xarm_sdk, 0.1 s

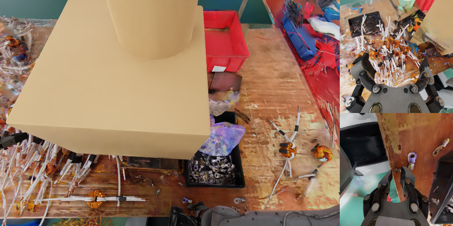R 105 -78 19, 4 24 -97, 99 -17 0, 21. L 351 447 393, 75 -31 -59, -37 -93 2, 121. Camera 197 24 802, 42 -1 -91, 0 -100 1
right.set_servo_cartesian([105.1, -77.9, 19.5, -180.0, -14.4, 80.4])
right.set_gripper_position(148)
left.set_servo_cartesian([350.9, 446.9, 392.6, 177.6, -54.0, -19.7])
left.set_gripper_position(850)

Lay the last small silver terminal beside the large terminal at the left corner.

right.set_servo_cartesian([114.0, -62.8, 40.9, -180.1, -15.0, 84.3])
right.set_gripper_position(142)
